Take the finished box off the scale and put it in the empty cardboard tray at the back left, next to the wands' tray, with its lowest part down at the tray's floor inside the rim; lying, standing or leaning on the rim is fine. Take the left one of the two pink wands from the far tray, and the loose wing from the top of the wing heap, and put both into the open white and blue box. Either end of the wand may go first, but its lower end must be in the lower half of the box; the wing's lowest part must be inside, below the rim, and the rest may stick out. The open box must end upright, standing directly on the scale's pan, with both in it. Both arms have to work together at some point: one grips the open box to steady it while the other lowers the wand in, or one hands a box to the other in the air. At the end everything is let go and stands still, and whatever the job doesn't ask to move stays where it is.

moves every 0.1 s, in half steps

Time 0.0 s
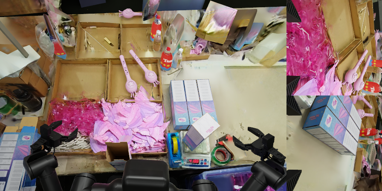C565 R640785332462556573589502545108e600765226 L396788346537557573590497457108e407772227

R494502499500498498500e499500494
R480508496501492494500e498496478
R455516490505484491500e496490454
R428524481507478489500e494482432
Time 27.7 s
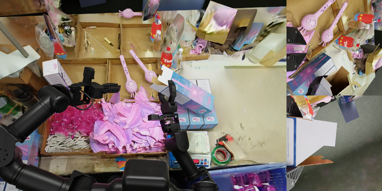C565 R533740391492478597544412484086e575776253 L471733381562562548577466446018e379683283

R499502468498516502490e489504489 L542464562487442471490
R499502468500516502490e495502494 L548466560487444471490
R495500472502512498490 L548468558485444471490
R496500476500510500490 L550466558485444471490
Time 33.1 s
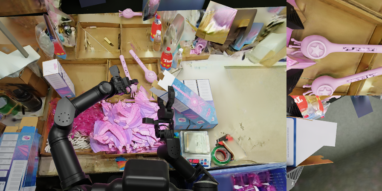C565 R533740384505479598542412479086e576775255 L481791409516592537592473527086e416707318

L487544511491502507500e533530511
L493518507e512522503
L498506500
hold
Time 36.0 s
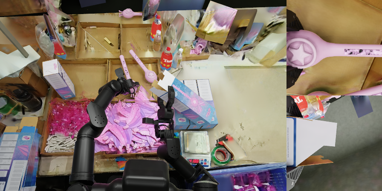C565 R533740384505479598542412479086e576775255 L484814419515593534593475527067e445725321

L500500500500500500476
L498490498502502502476
L494480497502506502476
L486450495504514504490
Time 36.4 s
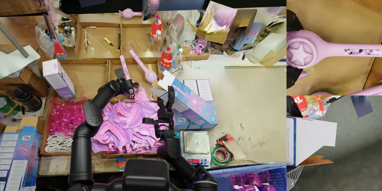C565 R533740384505479598542412479086e576775255 L483813417514593534594477524067e439722321

L480424500509520505490
L476404506517532510490
L478400504522542516490e435436496
L478398506524550520490e447434493
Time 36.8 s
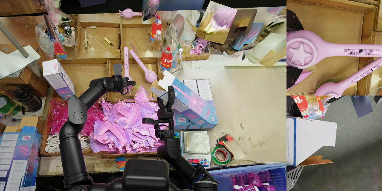C565 R533740384505479598542412479086e576775255 L477796417514590541599486496067e426709321

L483396508524556520490
L479394510526556524490
L475396510528556525490
L477398508528556525490
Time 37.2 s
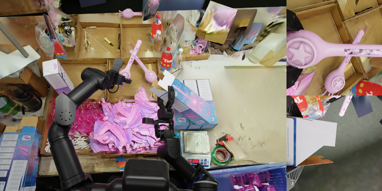C565 R533740384505479598542412479086e576775255 L472777418518584551588509454067e418695318

L476398506528556523490
L479398508528556525490
L479400508529554527490
L485402509529552531490
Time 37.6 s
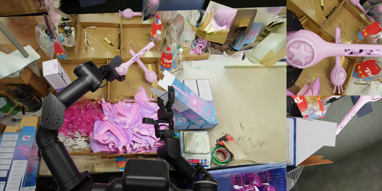C565 R533740384505479598542412479086e576775255 L467758420524578558558537427067e411684312

L485402509531548533490
L491402509533546535490
L489404509534546537490
L489406509534546537490
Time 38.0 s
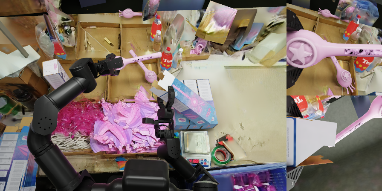C565 R533740384505479598542412479086e576775255 L465740422525570567516565426067e408675307

L487404509533546535490e475478472
L487404509533546535490e476484476
L489404511533544535490
L487408511531540531490
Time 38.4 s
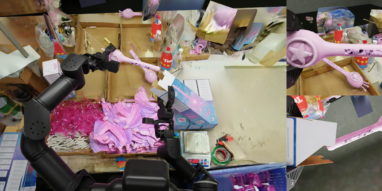C565 R533740384505479598542412479086e576775255 L463723423532561572472579445067e405671302

L485416511529536527490
L487442509520522518490
L491462507511512509490
L500480502504506504490
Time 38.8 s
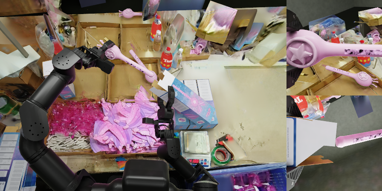C565 R533740384505479598542412479086e576775255 L460714424536557574455580460067e404670301

L500488502
L502492500
L502492500
L502492500
L502492500
L502494500
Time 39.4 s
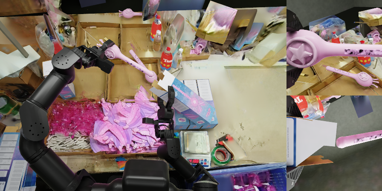C565 R533740384505479598542412479086e576775255 L460713425536557574455580460067e405669301

L502496500
hold
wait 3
L512506497
L521514492502500502490
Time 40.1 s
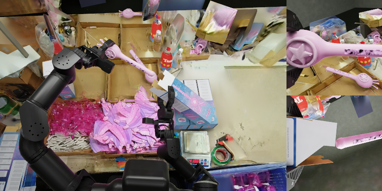C565 R533740384505479598542412479086e576775255 L462713425536556575456581461067e405669301

L556528475503504506490
L581540462501504508490
L604544448501508512490
L609542442501508514490
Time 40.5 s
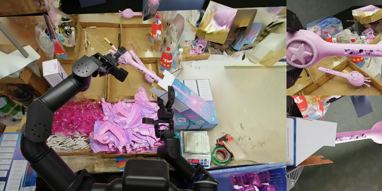C565 R533740384505479598542412479086e576775255 L478720417534557575450578463067e409665301

L615538437503508514490
L615536437503508514490
L611538438501508514490e554490515
L607536442503508514490e556498519
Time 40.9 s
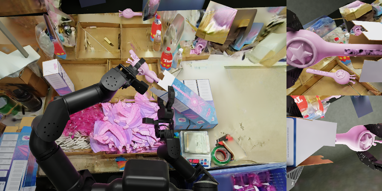C565 R533740384505479598542412479086e576775255 L501726406531558575441574468067e420661303

L596542449501508510490
L582542454501506506490
L559534468
L548532471
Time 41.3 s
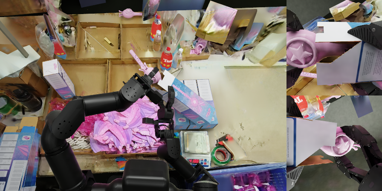C565 R533740384505479598542412479086e576775255 L516733398531558575438572471067e430661306

L529524483e512520517
L517518488e501522516
L506512495
L502506498
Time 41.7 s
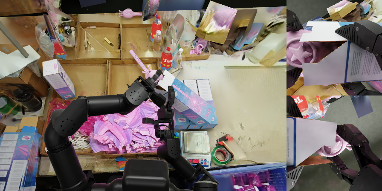C565 R533740384505479598542412479086e576775255 L519735396532558575437572471067e432663308

L500504500
L498504500
L498504500
hold
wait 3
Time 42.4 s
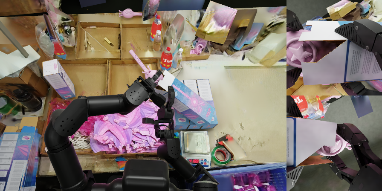C565 R533740384505479598542412479086e576775255 L519735396532558575437572471067e432664308

L500500500500500500540
L500500500500500500540
L500502500498500500536
L500502500498500500519
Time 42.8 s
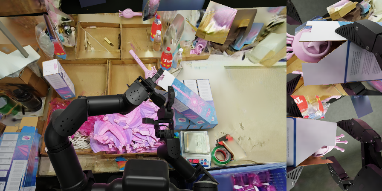C565 R533740384505480598542412479086e576775255 L519735396532558575437572470104e432664308

L500500500500500500507
hold
hold
hold
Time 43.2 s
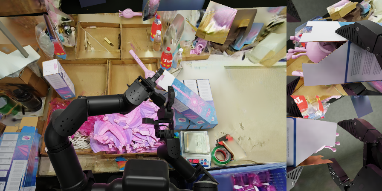C565 R533740384505479598542412479086e576775255 L519735396532558575437572470108e431663308

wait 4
L498500500
L486488499
L474478500
L462466504
